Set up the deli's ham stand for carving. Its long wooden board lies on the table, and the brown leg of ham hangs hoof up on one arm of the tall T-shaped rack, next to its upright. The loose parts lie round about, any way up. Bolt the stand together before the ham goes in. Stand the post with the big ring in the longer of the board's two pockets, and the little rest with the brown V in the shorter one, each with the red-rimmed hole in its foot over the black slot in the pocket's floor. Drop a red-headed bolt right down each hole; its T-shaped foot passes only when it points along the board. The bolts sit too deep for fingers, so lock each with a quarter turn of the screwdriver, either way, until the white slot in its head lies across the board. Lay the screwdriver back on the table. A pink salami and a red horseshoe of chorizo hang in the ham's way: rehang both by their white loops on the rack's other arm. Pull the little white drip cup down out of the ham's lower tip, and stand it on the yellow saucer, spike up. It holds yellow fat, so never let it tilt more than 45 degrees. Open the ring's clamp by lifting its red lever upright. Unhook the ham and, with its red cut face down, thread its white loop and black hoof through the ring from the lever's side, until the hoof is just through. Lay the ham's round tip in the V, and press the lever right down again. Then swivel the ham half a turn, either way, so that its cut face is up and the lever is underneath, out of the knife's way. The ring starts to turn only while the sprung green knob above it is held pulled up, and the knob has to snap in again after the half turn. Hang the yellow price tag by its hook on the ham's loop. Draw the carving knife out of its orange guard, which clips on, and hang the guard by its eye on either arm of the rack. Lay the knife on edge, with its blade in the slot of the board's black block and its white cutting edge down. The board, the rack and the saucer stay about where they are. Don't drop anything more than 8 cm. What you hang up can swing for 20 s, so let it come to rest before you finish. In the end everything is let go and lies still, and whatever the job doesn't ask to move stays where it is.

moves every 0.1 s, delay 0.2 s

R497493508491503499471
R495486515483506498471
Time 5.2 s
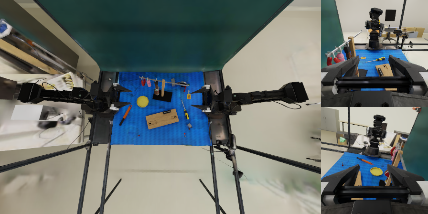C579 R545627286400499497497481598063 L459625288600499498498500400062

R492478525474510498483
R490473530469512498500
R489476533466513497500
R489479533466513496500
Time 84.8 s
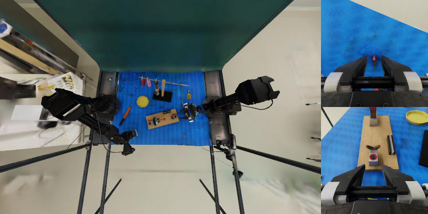C579 R540690268415548477473500596037 L437700230497600505406498466027

L500501502500499500473
L500500501500500500473
L500500501500500500486
L500500500500500500489
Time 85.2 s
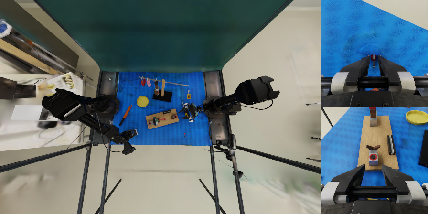C579 R540690268415548477473500596037 L437701231496600506406498465011

L500500501500500500489
L500500500500500500489
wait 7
L500488499499499500490
L500476497498499500490
L502473481487492496490
L504476464477485493490
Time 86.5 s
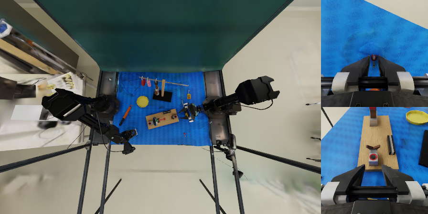C579 R540690268415548477473500596037 L436699232495600506407497465011

L510484457471480491490
L514491458469479489490
L521492463470478487490
L527490469471476485490
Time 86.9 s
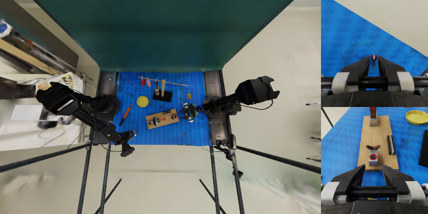C579 R540690268415548477473500596037 L439694220506597477416492447011

L533486478473475483490
L537483485475474482490
L538480494478476481490
L528485499486484486490
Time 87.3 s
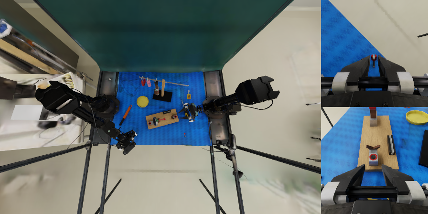C579 R540690268415548477473500596037 L449692212534582454434485426011

L530486506488481485490
L535485516488476482490
L540483525489472478490
L538483534492471476490
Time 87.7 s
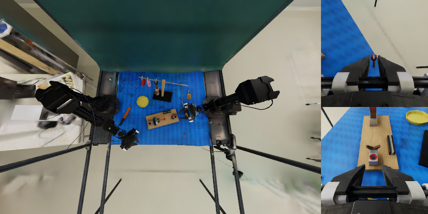C579 R540690268415548477473500596037 L461686215560565453452482414011

L534484541495471476490
L528486547499471476490
L524486550503471476490
L516490550507471476490
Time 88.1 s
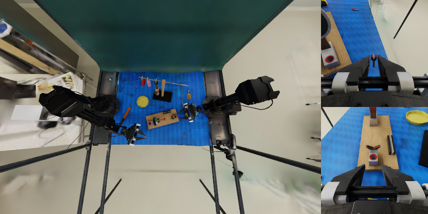C579 R540690268415548477473500596037 L475681230589541478483485403011

L511494549511471477490
L505498538512475482490
L502500528511480486490
L500500511507489491490
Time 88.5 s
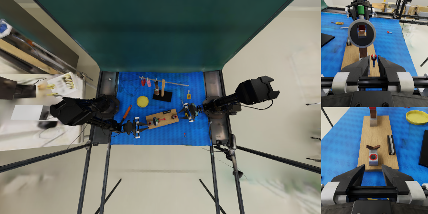C579 R540690268415548477473500596037 L480680250597517516517497402011

L500498500504496495490
L500497495
L500497493
L500497493
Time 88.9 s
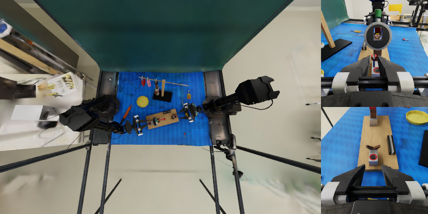C579 R540690268415548477473500596037 L480680254596510527527501404011

L500497493
L500498494
L500499497
hold
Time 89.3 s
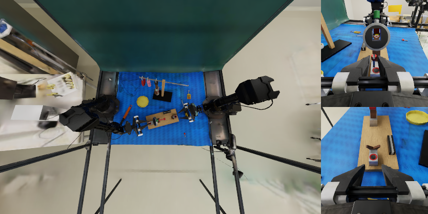C579 R540690268415548477473500596037 L480680253596508527527502404011

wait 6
L500503499499501499490
L500506499
L500507498499501498490
L500508498499501497490
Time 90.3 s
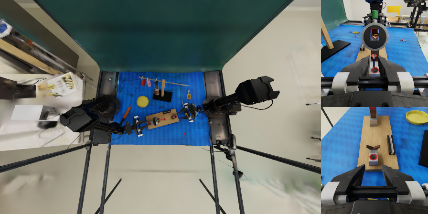C579 R540690268415548477473500596037 L480681252596508526526502403011

L500505498
L500502499
hold
hold
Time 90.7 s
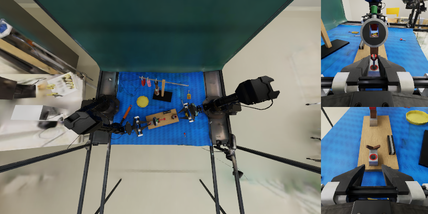C579 R540690268415548477473500596037 L480683252597506525525501403011

hold
L500501499
L499503500
L499504500
L500505500
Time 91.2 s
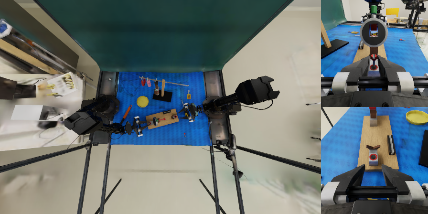C579 R540690268415548477473500596037 L480683252597505525525500403011

L500505500
L500506500
L500506500
L500505500
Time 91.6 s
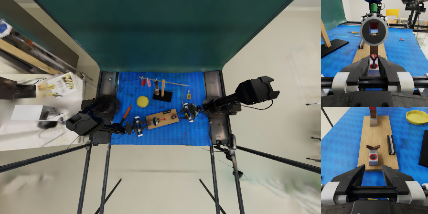C579 R540690268415548477473500596037 L480684252597504525525500403011

L500505500
L501505500
L500505500
L500505500
L500506500
L501505500
L500505500
L500505500
L500505500
L500505500
L500505500
L500502500
L500498500500500500490
L500497500500500505490
L499497500499500510490
L499497500499500508490
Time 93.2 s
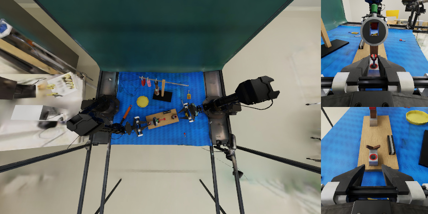C579 R540690268415548477473500596037 L480684252597505525525501403011

L499497501499500503490
L499499503
L499500502
L499502502
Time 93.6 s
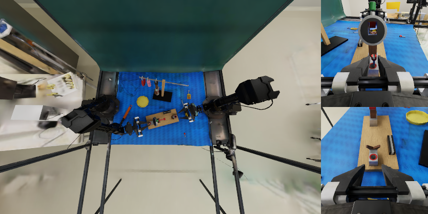C579 R540690268415548477473500596037 L480684251596511525525501403011

L498504503
L498505503
L498506503
L499506503
L499505502
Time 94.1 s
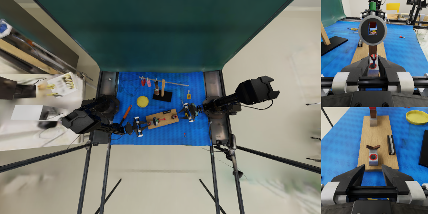C579 R540690268415548477473500596037 L480684251596510525525500403011

L499506502
L499506503
L499505503
L499505503
L499505503
L499506503
L499505503
L499505503
L499506503
L499505502
L499505503
L499502501
L500498500500500500490
L499497501
L498497503500499502490
L498498503
L498498502
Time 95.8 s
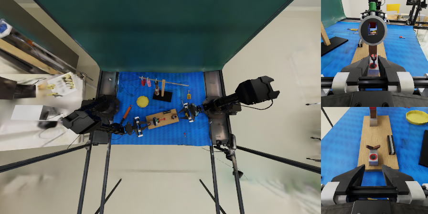C579 R540690268415548477473500596037 L480684251596510525525501403011

L498499503
L499500502
L499502502
L499503502
L498505502
L498506502
L498506502
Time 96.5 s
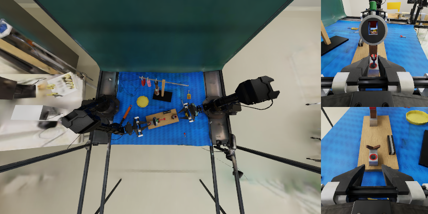C579 R540690268415548477473500596037 L480684251596511525526500403011

L499505501
L499502501
hold
hold
